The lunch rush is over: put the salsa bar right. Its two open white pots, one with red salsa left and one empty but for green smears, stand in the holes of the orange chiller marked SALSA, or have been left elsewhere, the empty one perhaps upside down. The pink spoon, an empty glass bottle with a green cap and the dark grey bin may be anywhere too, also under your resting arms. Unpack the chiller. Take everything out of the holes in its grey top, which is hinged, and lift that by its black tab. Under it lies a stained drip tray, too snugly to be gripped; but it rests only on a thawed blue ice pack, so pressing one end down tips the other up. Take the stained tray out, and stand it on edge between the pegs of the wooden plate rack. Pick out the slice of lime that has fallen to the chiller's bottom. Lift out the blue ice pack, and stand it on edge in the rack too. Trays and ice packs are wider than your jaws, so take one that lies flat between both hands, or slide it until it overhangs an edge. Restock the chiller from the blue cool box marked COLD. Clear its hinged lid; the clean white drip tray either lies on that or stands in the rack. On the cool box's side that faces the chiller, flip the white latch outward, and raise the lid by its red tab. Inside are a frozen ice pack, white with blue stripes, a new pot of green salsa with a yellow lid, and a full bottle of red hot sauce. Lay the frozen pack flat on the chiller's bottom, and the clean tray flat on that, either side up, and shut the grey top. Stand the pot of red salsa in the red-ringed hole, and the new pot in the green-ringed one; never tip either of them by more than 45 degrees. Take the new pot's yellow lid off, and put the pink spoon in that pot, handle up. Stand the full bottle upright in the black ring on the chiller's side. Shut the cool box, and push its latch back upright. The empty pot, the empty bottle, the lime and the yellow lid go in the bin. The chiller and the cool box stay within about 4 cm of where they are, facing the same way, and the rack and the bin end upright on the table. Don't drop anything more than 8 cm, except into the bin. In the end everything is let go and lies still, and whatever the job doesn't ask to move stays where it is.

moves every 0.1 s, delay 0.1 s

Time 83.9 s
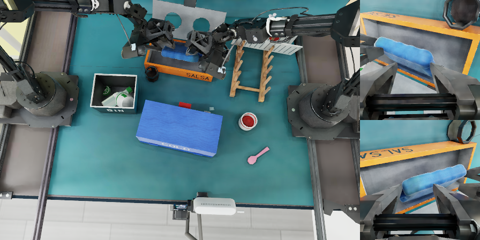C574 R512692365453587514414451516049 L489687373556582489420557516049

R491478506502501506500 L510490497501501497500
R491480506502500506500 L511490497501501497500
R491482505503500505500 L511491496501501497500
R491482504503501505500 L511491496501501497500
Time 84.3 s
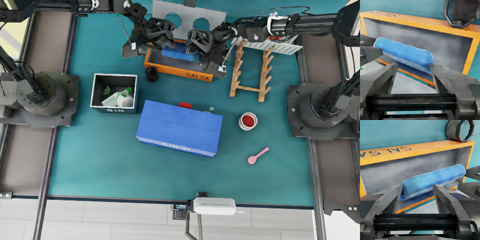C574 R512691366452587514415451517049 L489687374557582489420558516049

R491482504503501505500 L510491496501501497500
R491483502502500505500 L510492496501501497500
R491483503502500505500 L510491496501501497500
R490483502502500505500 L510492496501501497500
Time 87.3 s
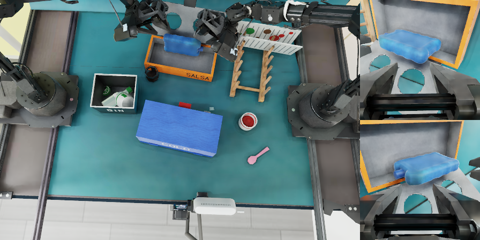C574 R519681376449585517418447522048 L483676382560579492421561507048

R492485502490526495500 L483494483490469500500
R488486502487533494500 L485496481489468500500
R488492503485537493500 L486498481488466500500
R489497504485537491500 L485498483488463500500
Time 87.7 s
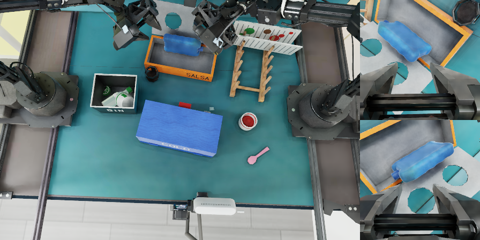C574 R516676377461590519434458562048 L476674376561579506428559464048

R488498506485537491500 L485498484487462500500
R488498506485537492500 L485498484487461500500
R489498504483539491500 L485499485487459501500
R490498503482541491500 L485499486487458501500
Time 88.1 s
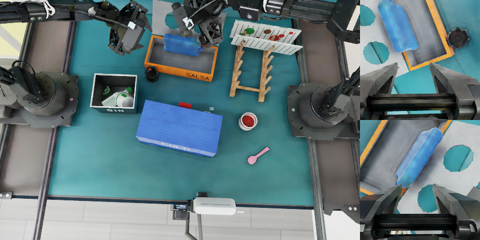C574 R513676378478596514471480594048 L469672369554581521461546421048

R491499501484537492500 L484499486488459502500
R493500500486532492500 L483499487488459502500
R496503499490522494500 L483499488488459502500
R497504500493515496500 L484497488488459501500
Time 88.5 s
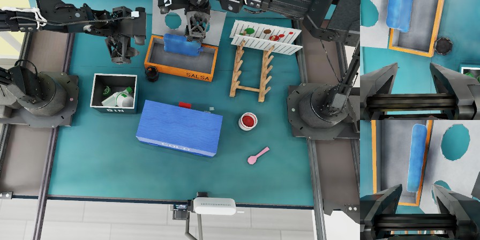C574 R511676377490599502512499599048 L462672360538588530512527404048

R498506500497508498500 L485495488488461501500
R498507502499504500500 L486493488489462501500
R498505503 L487493488489464500500
R499502502 L487493487490466500500
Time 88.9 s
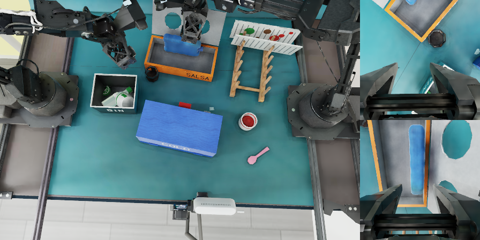C574 R510678376491600500519502598048 L457670353521593528558511419048

R501501502 L487495488491470501500
L488495488492473501500
R501501502 L492496491494480501500
R501501502 L495497494496487501500
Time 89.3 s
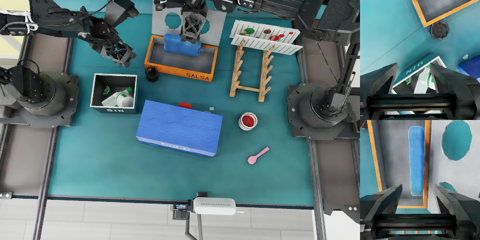C574 R510678377491600500519502598048 L453668348512597523581504442048

R501500502 L499499498499494501500
L502499501
L503499502
L503499503
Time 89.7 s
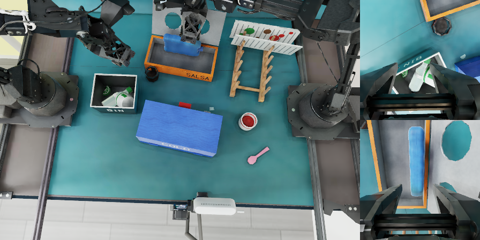C574 R510678377491600500519502598048 L452667347509597521586502449048

L504499503
L504499503
L502501502
L502501502
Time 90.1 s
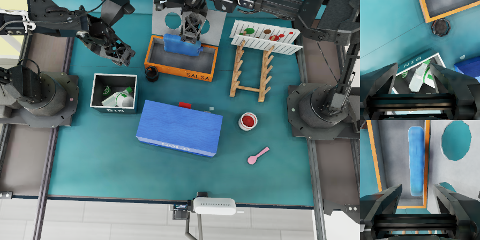C574 R510678377491600500519502598048 L452667347510597522586503449048

L502501501
hold
hold
hold
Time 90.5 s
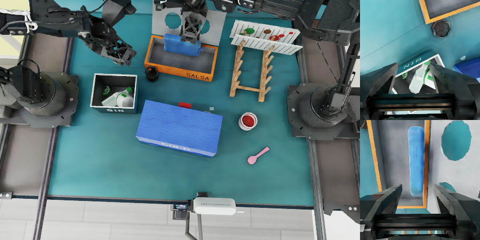C574 R510678377491600500519501598048 L453667347509597522586503449048

hold
R496509500
R491516500499499499500
R489521500
R487519501
R488516501
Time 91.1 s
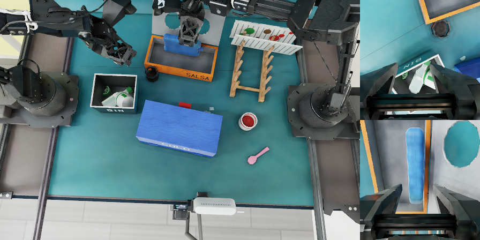C574 R508686377494600499519502598048 L453667347509597522586503449048

R489515501
R490512499
R491509498
R493504497
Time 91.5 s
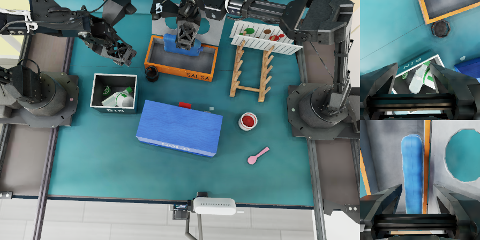C574 R506692378493600499519502598048 L453667347509597522586503449048

R495500497
R495497496
R495497496
R496498497
R495497497
R496497497501499501462
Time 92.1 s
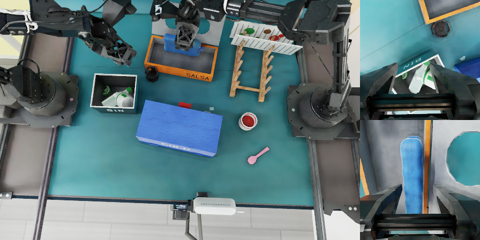C574 R506692378493600499519502598048 L453667347509597522586503449048

R497497499501500501462
R497496500501500502476
R497493501501500502485
R497485500501500502484
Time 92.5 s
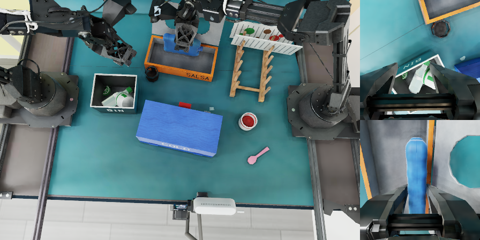C574 R505692378492600500518502598026 L453667347509597522586503449048

R498475500501500502484
R501463497501500501490 L501501499
R505454494 L503501499
R519448490501500502490 L516501493499500500500
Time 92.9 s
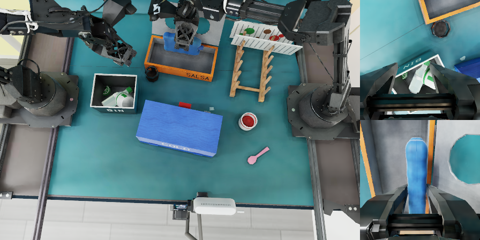C574 R506687376494600498518503598026 L453667347509597522586504449048

R532448487501500502490 L527501489498499500500
R553455480 L546502479495496499500
R568465476 L558503472492493499500
R576474474 L566505466490492500500
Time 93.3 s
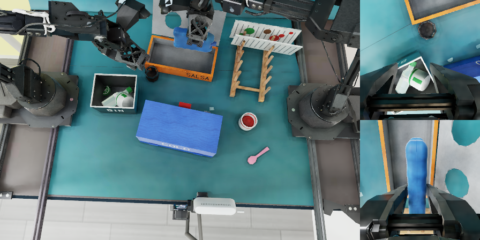C574 R520672369493600499518502598026 L467668341508598517589501454048

R579480475 L569504464489492500500
R579486475 L570505464489491500500
R579489476501500501490 L571504464490491499500
R571493477 L570502464490491499500
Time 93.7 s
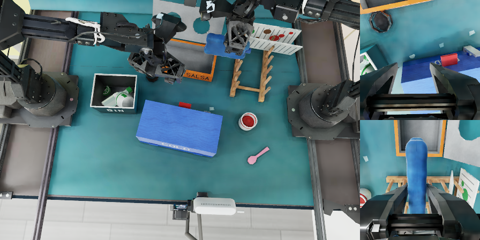C574 R543666359492600500517502598026 L489670329506600507593497462048

R566496477 L569501464489491499500
R550503482498500498490 L559501467490491500500
R537508488498500497490 L551500470490492501500
R520515494498501497490 L535501476493494501500
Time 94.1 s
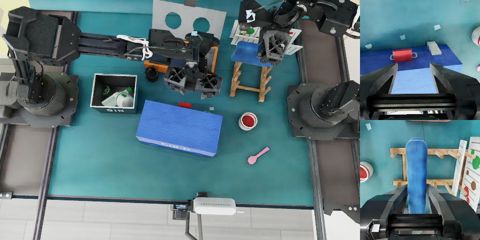C574 R562663351490599501516501599026 L513673317504600495596495474048

R509519499499501498490 L523503483495496501500
R503515501 L513503490497498500500
R502510501 L507503494
R503507500 L503498498
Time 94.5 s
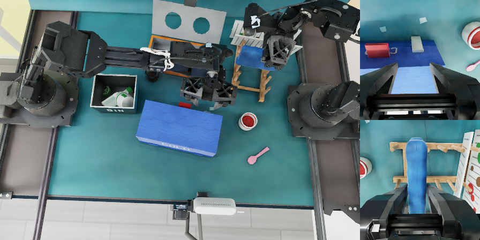C574 R565666350490599501517501599026 L521677312501600491598497479048

R503507500 L502493498499500497500
R503507500 L501490498
R504507500 L500491499
R503506501 L498490500
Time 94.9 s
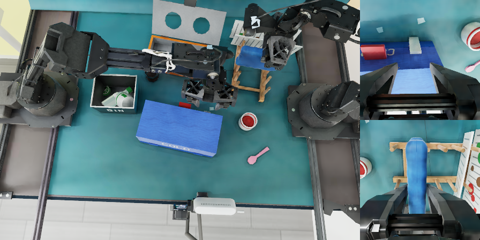C574 R565667350490600500517501599026 L522678311502599490598496479048

R502505501 L498491499
R501502501 L498491499
L499491500
L500492500
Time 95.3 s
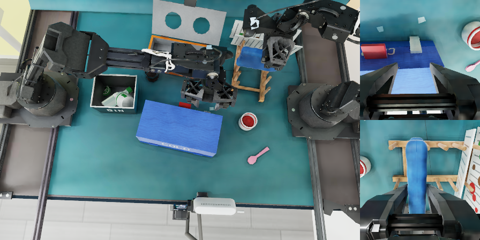C574 R565668350491600500517502598026 L521678311502599489598495479048

L500495500
L499497500
hold
hold
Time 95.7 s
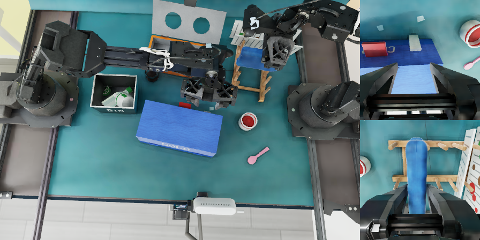C574 R566668350492600500517502599026 L521676311503599489598495479048

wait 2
R504501501 L501511501
R508503504 L501523501500501501500
R507502503 L502529501
R503498502 L503534501
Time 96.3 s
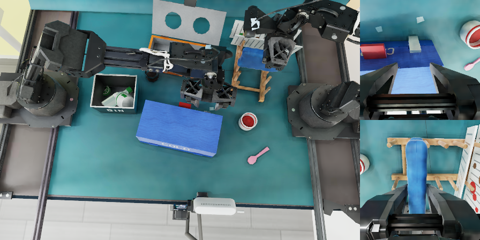C574 R568670351493600499517502598026 L522679311505599489597493478048

R501497500 L502537500
R500497500 L502536499
R500497500 L501531499
R500498500 L501528499
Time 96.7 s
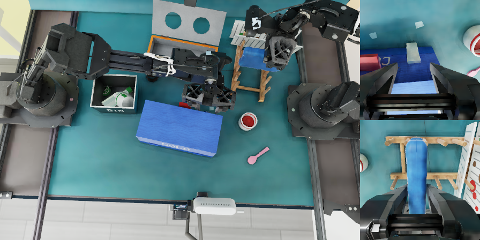C574 R568670351493600499518502598026 L523687311505599489597493478048

R500502500 L500521500
R500506499 L499516499
R500508500 L499512500
R501509500 L499512499
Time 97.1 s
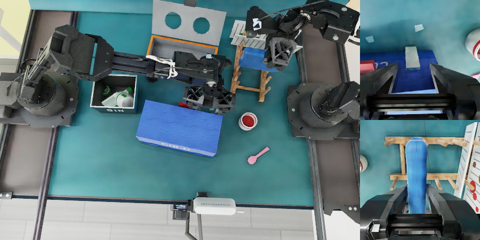C574 R568671351491600500517502598026 L523690311504599489597493479048

R501510500 L499511499
R501512499 L499511499
R501515500 L499507500500501500461
R500518500 L499505499500500500461
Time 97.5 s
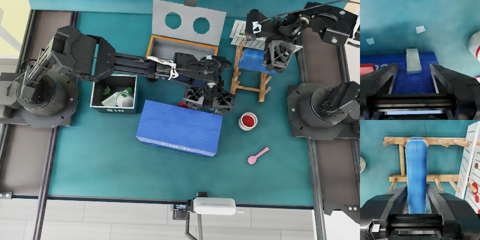C574 R568674350491600500517501598026 L523692311503599490597494478035

R500520500 L500504501500499500475
R500521500 L501503502500499500489
R501521500 L502506508497500501489
R500521500 L503508514493499501489
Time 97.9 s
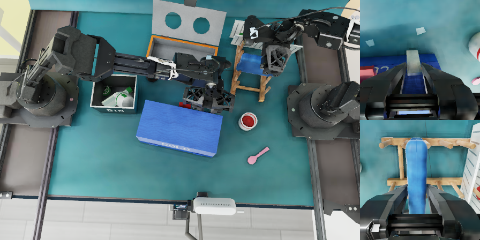C574 R568680350491600500517502598026 L523692312503599489597494478021

R500521500 L503512516490500502490
R500520500 L504515520490501502490
R500517501 L503517518491501502490
R499515501 L503517514492501502490
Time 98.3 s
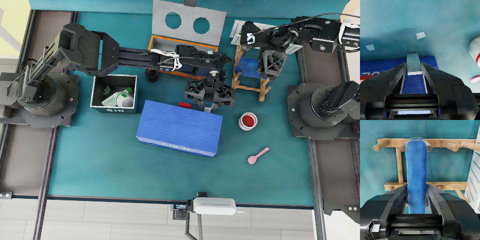C574 R568686351491600500517502598026 L524694316501598478597494477022

R500510500 L502511507495501501490
R501506499 L501507504
R501503500 L501504501
R501503500 L501503501
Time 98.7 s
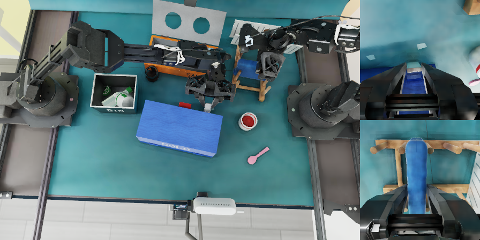C574 R567688351491600500517502598026 L525696319500596472597494478021

R501503500 L500503501
R501502500 L501502500
L500503500
L501502500
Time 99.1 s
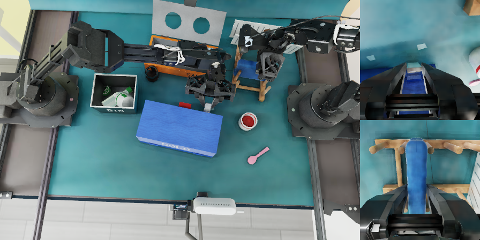C574 R568689351491600500517502598026 L525697319500596472597494478021

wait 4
R498498501500500501518 L502498500501500499519
R497496501501500502518 L503496501501500499519
R496486502501500502514 L501482501500500499513
R496476502501500503500 L498468503
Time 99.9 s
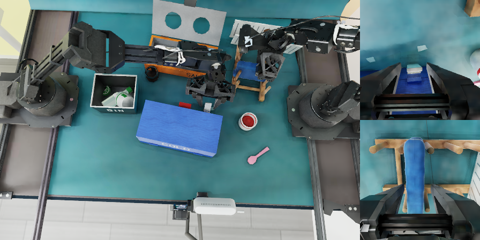C574 R568688351492600499517502599043 L524697319499596473597495477039

R500463506504501503500 L485453502502500500500
R504455508506502503500 L474439500505500500500
R510460522511502505484 L461440498508499502525
R514468535516501507484 L453447496509498503525
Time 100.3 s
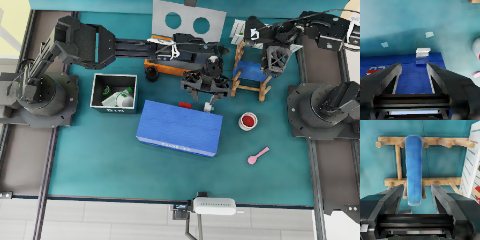C574 R570677353489599506517496598037 L517683319496597477597498476050

R515481543518499508491 L460466496507499503514
R513490545518498508500 L469479497506499503500
R508499534514498506500 L483496500504498501500
R503504525509499504500 L492505499
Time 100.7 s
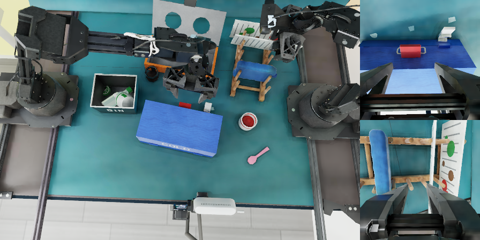C574 R576673367482595526517477596028 L506677317492598484597504476063

R498506514505499503500 L498502500
R496509509503500502500 L499498501
R497507504 L498496502
R498504502 L498495502
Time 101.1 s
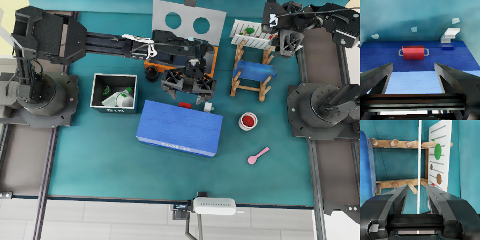C574 R575675371480593530515473595028 L506679317493599485597504476063

L498495502
L498496502
L499494501
L500496500
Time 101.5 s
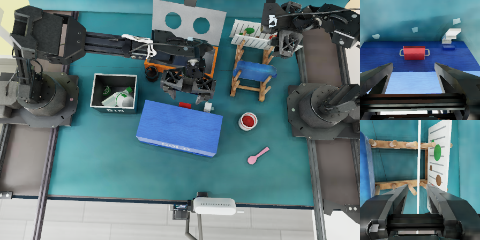C574 R575675371480593530515472595028 L505678317493599485597504477063

L500498501
hold
hold
R493505503 L498509499
R485511505498500499500 L496520498499500501500
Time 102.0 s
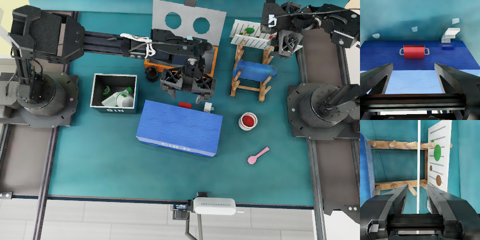C574 R574676372480593530516473595028 L505678317493599485597503477063

R481515506499500499500 L498527496
R479513509500500500500 L499529496
R481512509 L501528496
R485512510 L500528496500501501500
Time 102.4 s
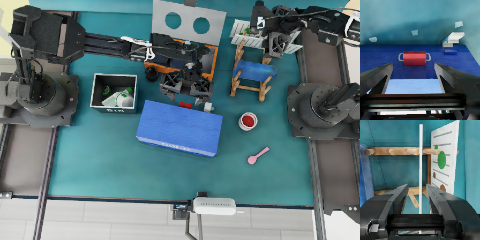C574 R570683374482594528517475595028 L505684317495599485598502479063

R487509509502499503500 L500520497
R489506508503499503500 L499514497
R492502505502500502500 L498511498
R497500502 L498510498
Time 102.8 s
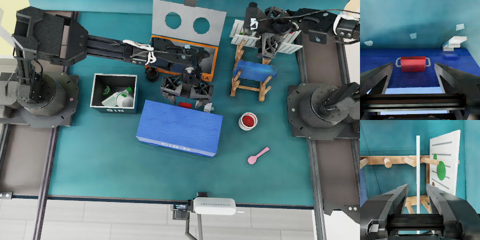C574 R567687377480593530518474595028 L505687316496599485598501479063

R498498501 L498510498500501502462
R497497500 L498509498500501502462
R497497501501499501472 L499507498500501502475
R498497500501499501472 L499505499500501501487
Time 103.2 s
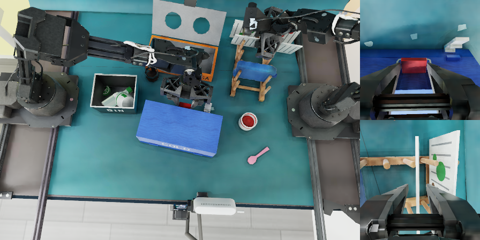C574 R567687377481594530518474595021 L505688316495599485598502479039

R497497500501499501486 L500504499500501501487
R499498500 L502501499500501500487
R497495500 L500492496498501500490
R496493500502499502500 L499483494
R495484499 L498471488496501500490
